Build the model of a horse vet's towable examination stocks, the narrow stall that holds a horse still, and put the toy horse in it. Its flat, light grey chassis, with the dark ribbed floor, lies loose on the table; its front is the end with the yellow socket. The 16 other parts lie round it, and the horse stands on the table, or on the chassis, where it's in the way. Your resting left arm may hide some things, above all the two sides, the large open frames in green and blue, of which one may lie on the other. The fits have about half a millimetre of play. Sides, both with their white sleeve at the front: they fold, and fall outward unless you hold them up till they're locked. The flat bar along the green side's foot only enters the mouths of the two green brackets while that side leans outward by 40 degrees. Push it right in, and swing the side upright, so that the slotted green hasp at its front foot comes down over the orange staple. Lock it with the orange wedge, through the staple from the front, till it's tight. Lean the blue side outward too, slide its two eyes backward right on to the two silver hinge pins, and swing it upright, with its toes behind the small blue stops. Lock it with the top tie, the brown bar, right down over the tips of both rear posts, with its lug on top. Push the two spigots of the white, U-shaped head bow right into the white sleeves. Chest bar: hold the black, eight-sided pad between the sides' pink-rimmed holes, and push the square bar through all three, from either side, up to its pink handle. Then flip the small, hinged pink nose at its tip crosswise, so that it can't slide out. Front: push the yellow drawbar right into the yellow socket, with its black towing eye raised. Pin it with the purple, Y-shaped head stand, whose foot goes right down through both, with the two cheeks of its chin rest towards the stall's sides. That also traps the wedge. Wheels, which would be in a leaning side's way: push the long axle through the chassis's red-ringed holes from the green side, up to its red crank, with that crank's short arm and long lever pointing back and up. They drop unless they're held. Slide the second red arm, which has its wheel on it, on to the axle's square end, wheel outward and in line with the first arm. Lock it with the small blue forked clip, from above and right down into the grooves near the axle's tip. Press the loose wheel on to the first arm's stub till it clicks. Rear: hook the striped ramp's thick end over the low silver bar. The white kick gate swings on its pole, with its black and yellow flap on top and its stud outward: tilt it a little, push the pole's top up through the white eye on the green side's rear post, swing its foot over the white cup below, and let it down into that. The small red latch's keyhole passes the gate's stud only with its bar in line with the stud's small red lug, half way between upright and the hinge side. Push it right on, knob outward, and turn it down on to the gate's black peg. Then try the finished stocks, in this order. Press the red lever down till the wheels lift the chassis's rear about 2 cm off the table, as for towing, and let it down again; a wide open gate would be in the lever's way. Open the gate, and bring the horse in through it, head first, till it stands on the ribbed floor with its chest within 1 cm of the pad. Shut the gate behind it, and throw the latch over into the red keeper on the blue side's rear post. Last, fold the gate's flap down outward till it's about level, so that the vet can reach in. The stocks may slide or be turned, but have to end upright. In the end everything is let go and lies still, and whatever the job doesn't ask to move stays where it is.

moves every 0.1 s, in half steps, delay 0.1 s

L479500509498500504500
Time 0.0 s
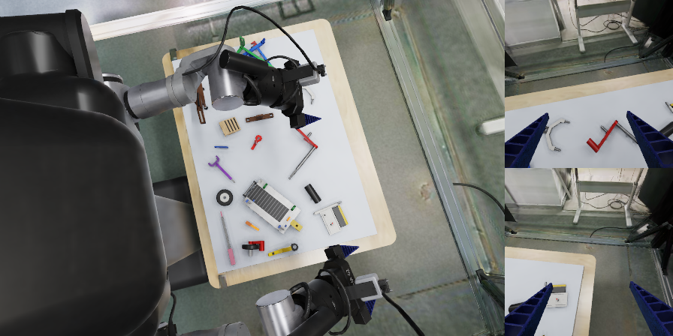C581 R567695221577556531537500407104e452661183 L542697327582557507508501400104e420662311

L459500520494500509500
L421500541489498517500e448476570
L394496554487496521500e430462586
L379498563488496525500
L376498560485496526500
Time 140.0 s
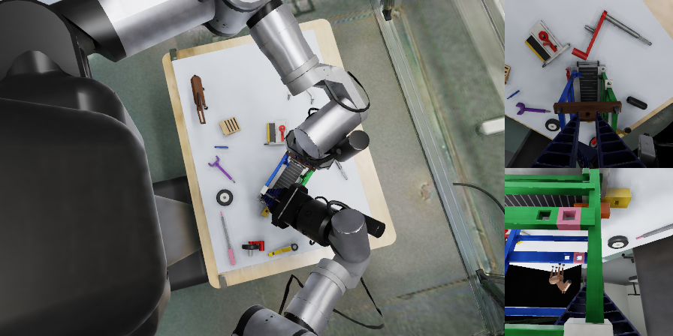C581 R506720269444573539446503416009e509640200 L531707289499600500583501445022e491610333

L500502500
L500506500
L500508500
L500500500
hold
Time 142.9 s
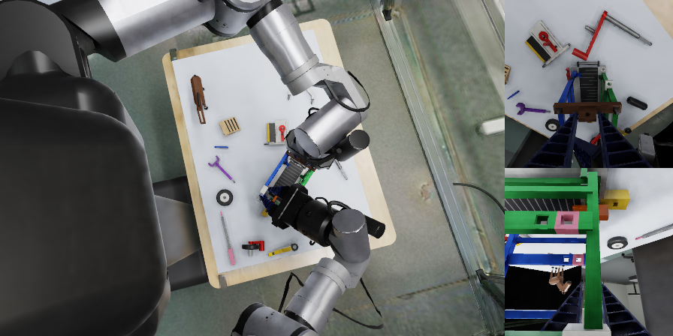C581 R506720268443572539445502416023e509639200 L531707289499600500583501445030e491609334

R528448475503484493500 L497442501
R519440469502472484500 L494428504499502497500
R508462460503454471500 L471460534499508493500
R497488454504440465500 L445498560499512491500
R489496452504434465500 L426520576500514494500
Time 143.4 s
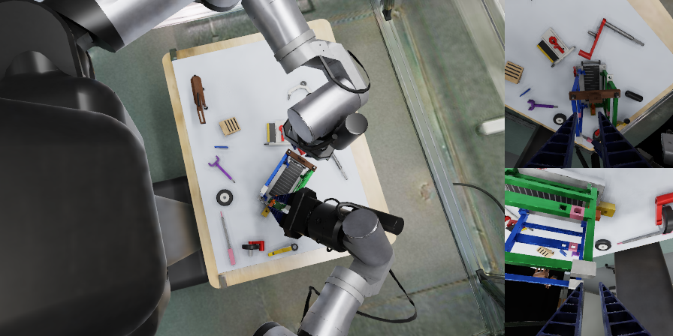C581 R511711260447580527469511406023e514634194 L527696294503600500581498442030e487602342

R491496453503434467500 L426520571499514493500
R486496455504432469500 L426522571499514493500
R482496458503430471500 L426522571499514493500
R480496459504430474500 L426522569499514493500
R479496461503428476500 L426522571499514493500
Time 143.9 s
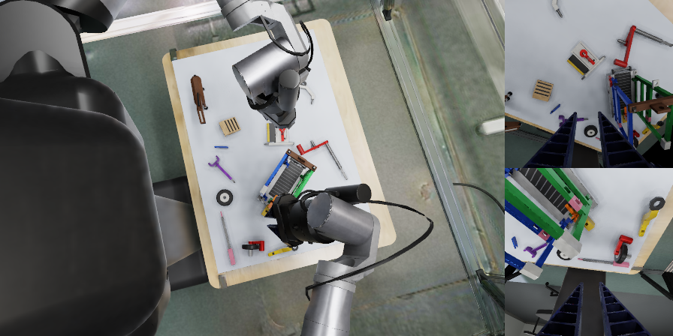C581 R508711248464593502532514406023e516629190 L510701314511599499573491432030e468598360

R474498463502428479500 L426522571499512493500
R470498466503428482500 L428520572499512493500
R467506465502428484500 L428522572499512493500
R462514467501428487500 L428522572500512494500
R452530470497426492500e502498522 L427522574500512494500
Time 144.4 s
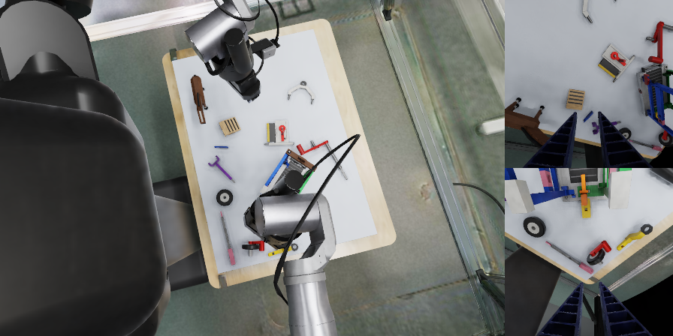C581 R502712239486598489584506447023e517628190 L493707334519598496563485424030e446592369

R445542471496426494500e497506533 L429520575499512493500
R436568476491432496500 L428522576500510494500
R430590480485440500500 L430522577500510494500
R435592484483450500500 L439518566500508496500
R448582483481456494500 L447516561500506496500
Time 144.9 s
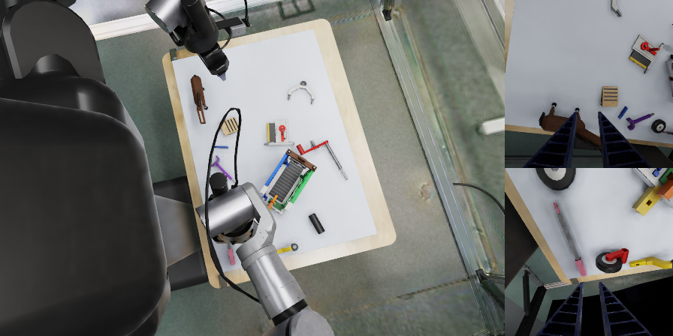C581 R487729235500597478600501505023e513634201 L476712352525597492552480417030e432585371

R464556488486468497500 L468510537
R479536489491480496500e457540515 L479506526503500499500
R496516494495492496500e473526498 L494502509
R490504498 L498500504
L504498502
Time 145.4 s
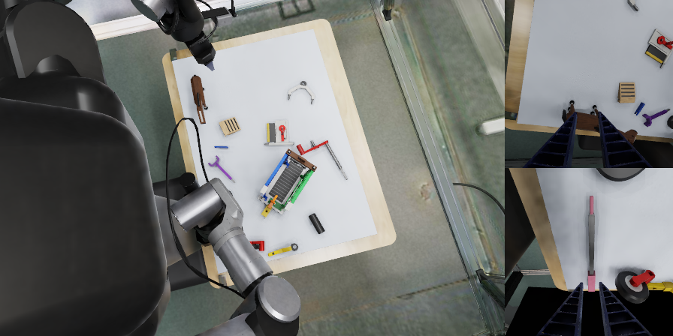C581 R480740233508595470597500525023e503644209 L469714359526596492549480415030e429584370

hold
hold
hold
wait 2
R501506498
R501512498
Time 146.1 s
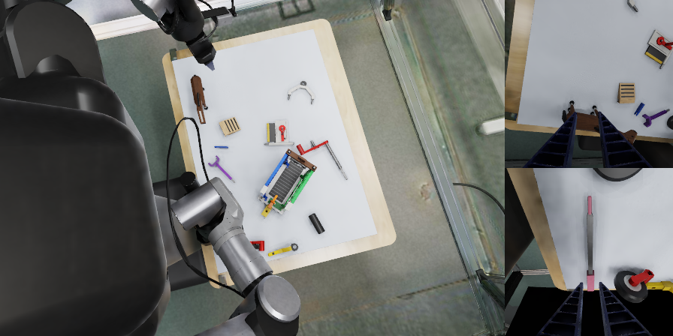C581 R480740233508595470597500525023e503644209 L469714359527596492549479415030e429584370

R499514497
R499514497e483518484
R501510498e482520480
R499510493
R502512494
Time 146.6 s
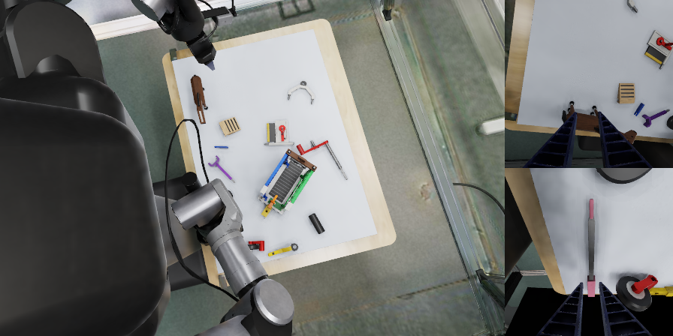C581 R480743233508595470597500526023e500647208 L470714359527596492549479415030e429584370

R504516495
R502516496
R501516498e483514489
R499514497e481516488
R498510495
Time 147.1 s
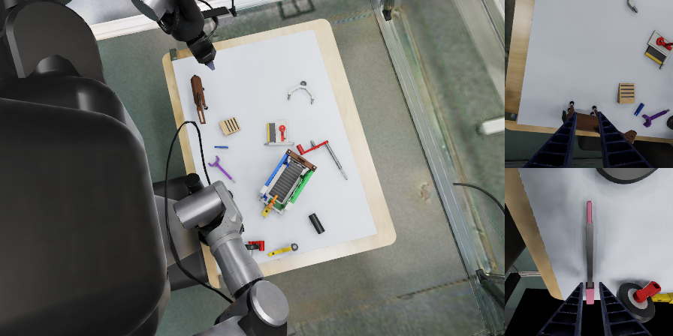C581 R480747232508595470597500526023e497649207 L470714359527596492549479415030e429584370

R502508496
R503510499
R501506498
hold
hold
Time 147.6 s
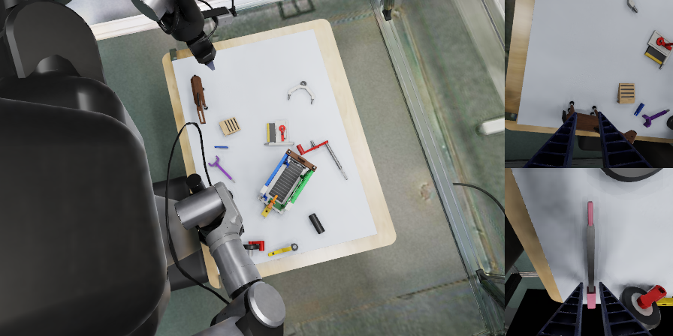C581 R480748232508595470597500525023e496650206 L470714359527596492549479415030e429584370

hold
R501502498499500502477
R501502498499500502477
R503500499500502500490
R503500499500502500495
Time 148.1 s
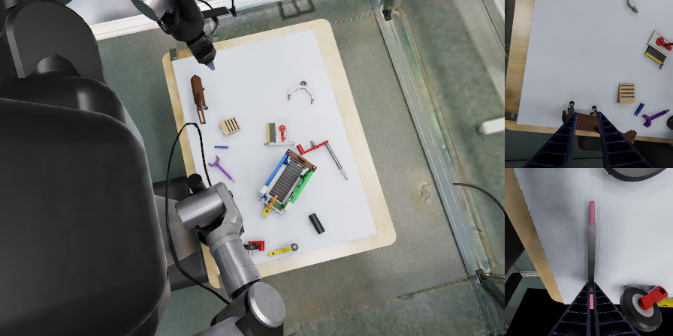C581 R480748232507595470597501525006e497649206 L470714359527596492549479415030e429584370

R502500501500500500495
R500500500500500500495
hold
R500478500
R500456500
R510420506499518502495
R519396508498536504495
R531386513500548504495
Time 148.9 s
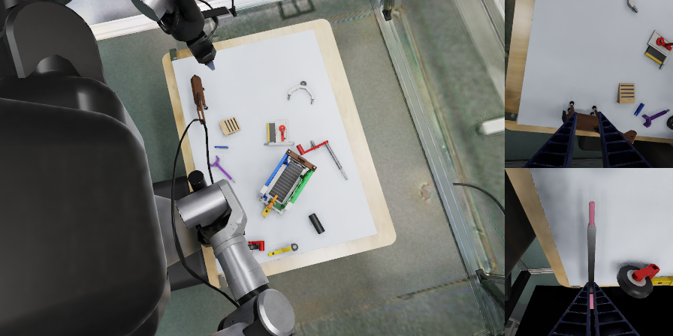C581 R481736231503595468599502516006e501646204 L470714359527596492549479415030e429584370

R531384513500552506495e561440484
R535382514500554506495e566430486
R542380515498552504495
R542402513498560506495
R544424514497568507495e538444466
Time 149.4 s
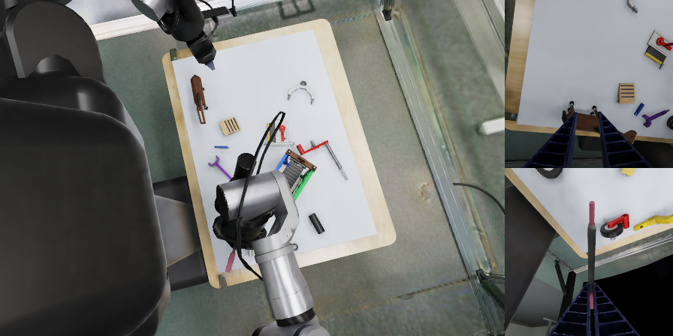C581 R489704234479593470592508461006e514632197 L470714359527596492549479415030e429584370

R546462510497570507495e531448465
R549488511496570505495
R544498509494572509495
R543500511496572509495
R544500509496572509495e506476459
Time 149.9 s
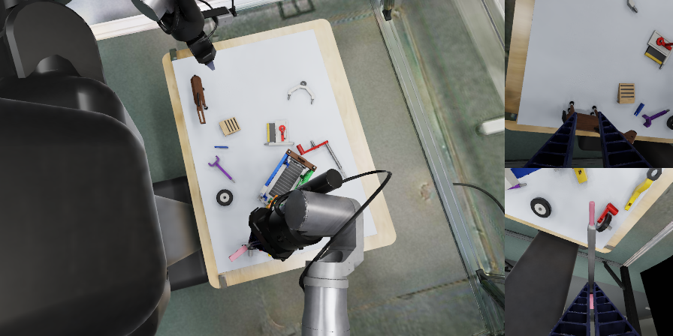C581 R499699236459590485555511417006e518625188 L470714359527596492549479415030e429584370

R542500508496572509495e506474459
R548502504493572508495
R542500508496572509495
R544500509496572509495
R544500509496572509495
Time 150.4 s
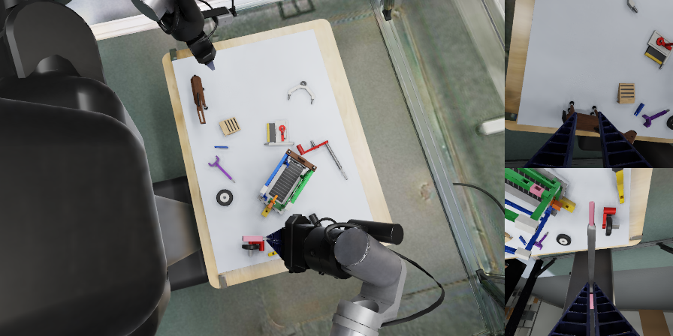C581 R509699239450586513491509401006e517623177 L470714359527596492549479415030e429584370

R544500509496572509495
R545500507496570509495
R538500507497562507495
R534498507497556507495
R521498506500540506495
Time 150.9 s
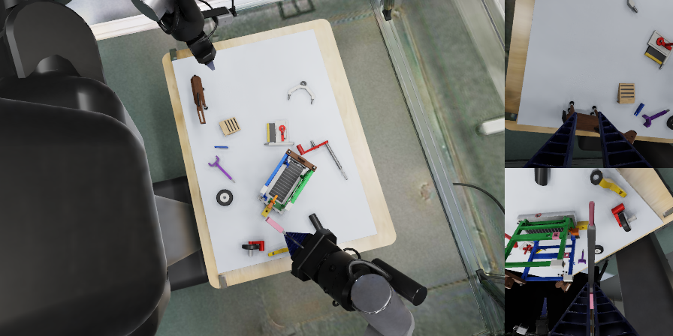C581 R520700241460583538434502425006e513623165 L470714359527596492549479415030e429584370

R516498504501524503495
R506498502499512502495
R502496501
hold
hold
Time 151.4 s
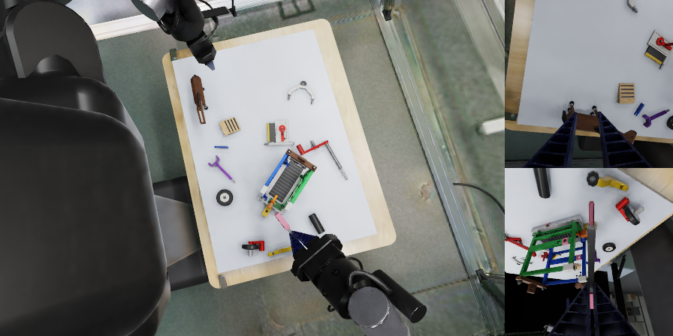C581 R523699242464583544423500437006e510623161 L470714359527596492549479415030e429584370

hold
L505498487499504497494
L511496474500510496494
L523488438500522494500
L534482410504532491500
L544478386501538487500
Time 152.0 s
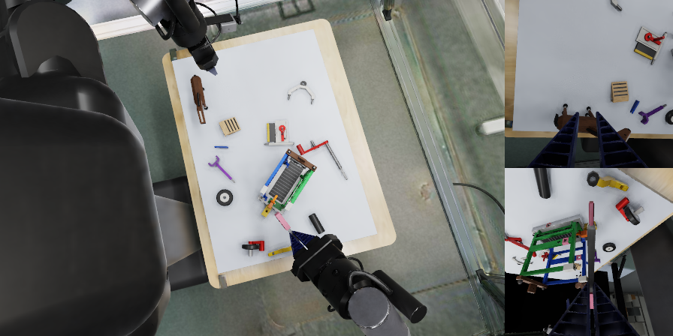C581 R523699242465583544422500437006e510623161 L473712352530595491539479410024e429584370

L543476379501540487500
L545476380502540486500
L549474380502540486500
L546474381502540486500
L548472381502540486500
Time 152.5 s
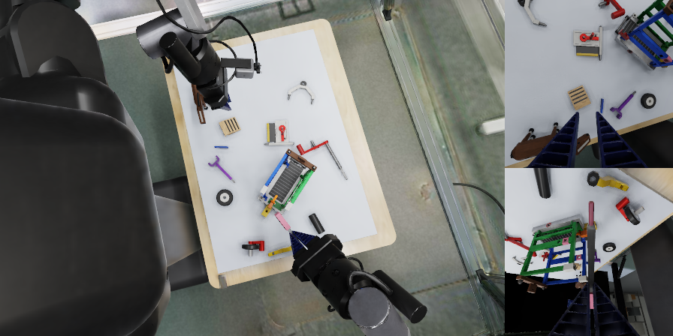C581 R523699242465583544422500437006e510623161 L485706323536592482502480402024e436591371

L546474383503540486500
L548472383503540486500e562558484
L548472381502542486500e567558478
L548474383502540486500
L547474385503540486500
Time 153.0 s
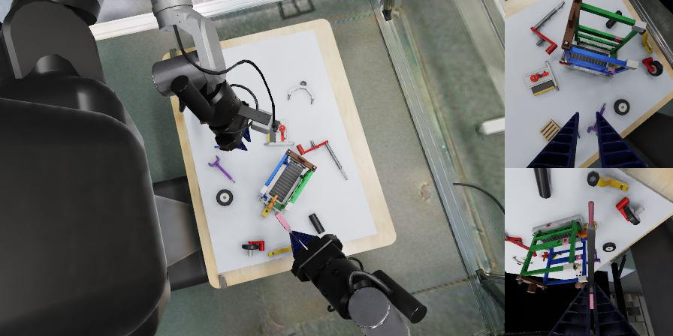C581 R523699242465583544422500437006e510623161 L497700293538588471464485408024e453604366

L548474388503540486500
L549474390504540484500
L549474390504540484500
L545476400503534486500
L543478411503530488500
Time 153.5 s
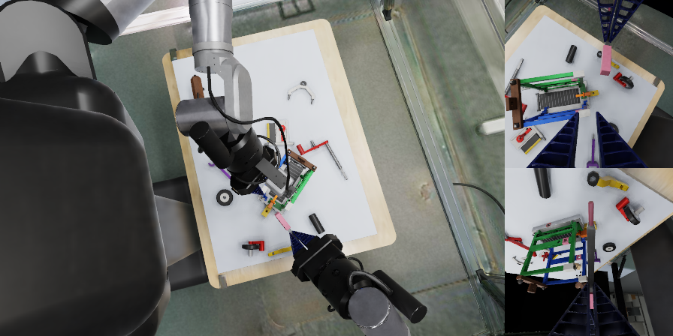C581 R523699242465583544422500437006e510623161 L509693264536584460432495427024e475611353

L530486437503522493500
L521490459500514494500
L508496481502508496500
L500500494
hold
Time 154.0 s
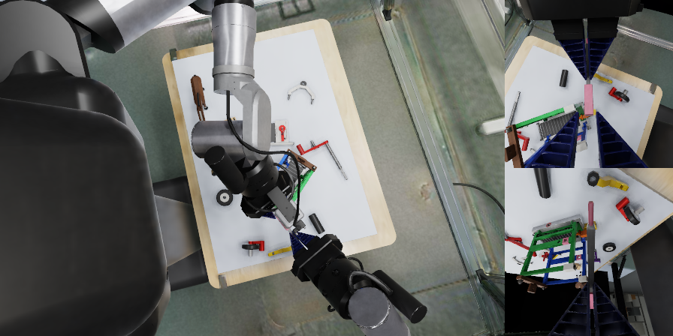C581 R523699242465583544422500437006e510623161 L515690252535583456422500438024e485610343

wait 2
L502512494
L505520489500498500500
L507522488
L506524490
L508520490
